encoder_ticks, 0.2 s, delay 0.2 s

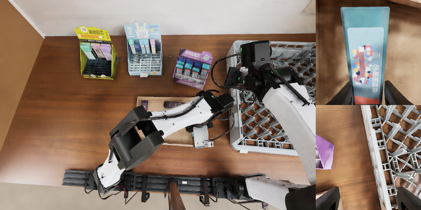R joints 9 85 71 -46 13 20, 369 -227 191, 52 -13 -85, -25 -97 0, 61. L joints -58 124 95 -63 -3 112, 228 -80 43, 2 7 -100, -19 98 7, 30. Camera 40 10 750, 37 9 -93, 5 -100 -7
2154,3017,2853,1527,2195,2276,61,1391,3464,3126,1329,2014,3326,30

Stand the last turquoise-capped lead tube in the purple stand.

2228,3021,2940,1436,2140,2300,62,1366,3313,2981,1337,1803,3302,19
